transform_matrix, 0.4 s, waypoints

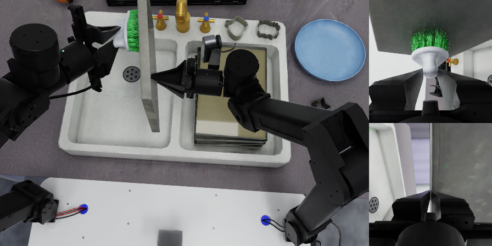R 290 49 191, 4 100 -1, 2 1 100, 2. L 334 124 280, 78 -51 -36, -45 -5 -89, 23. Camera -14 -32 816, 31 2 -95, 7 -100 1
right matrix: -0.999 0.018 0.041 0.290 0.041 0.012 0.999 0.049 0.017 1.000 -0.012 0.191; gripper: 0.002
left matrix: -0.439 -0.449 0.779 0.334 -0.858 -0.047 -0.511 0.124 0.266 -0.892 -0.365 0.280; gripper: 0.023

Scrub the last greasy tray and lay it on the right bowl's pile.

right matrix: -1.000 0.012 0.027 0.288 0.027 0.008 1.000 0.048 0.012 1.000 -0.008 0.192; gripper: 0.000
left matrix: -0.467 -0.422 0.777 0.183 -0.844 -0.048 -0.534 0.100 0.263 -0.905 -0.334 0.289; gripper: 0.000
